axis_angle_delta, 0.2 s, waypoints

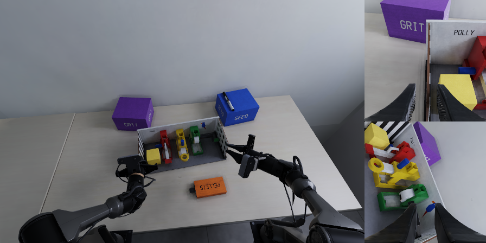R 281 -174 220, 64 71 -29, 61 -24 76, 19. L 295 209 151, 87 13 -47, 14 -99 -1, 24. Camera -77 17 874, 62 -1 -79, -6 -100 -3

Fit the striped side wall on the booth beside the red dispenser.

right position: 0.0 0.0 0.0; rotation: 0.82 0.46 0.35 0.1; gripper: 2.0
left position: -0.3 -0.1 0.1; rotation: -0.52 0.36 -0.77 0.7; gripper: 2.5
